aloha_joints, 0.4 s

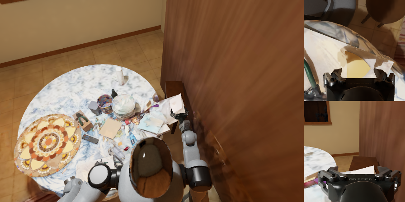R joints -81 79 31 115 8 -25 -6, 548 -226 166, 96 12 -24, 12 -99 0, 102. L joints 166 -63 -71 -135 91 -37 29, 2 433 17, 8 6 -99, -55 83 0, 85. Camera -99 4 1314, 52 -2 -85, -3 -100 1
[2.892, -1.107, -1.247, -2.362, 1.587, -0.639, 0.503, 0.83, -1.406, 1.383, 0.540, 2.013, 0.141, -0.444, -0.106, 1.00]

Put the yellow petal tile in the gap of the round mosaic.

[2.878, -1.102, -1.227, -2.349, 1.599, -0.633, 0.504, 0.82, -1.406, 1.383, 0.540, 2.013, 0.141, -0.444, -0.106, 1.00]
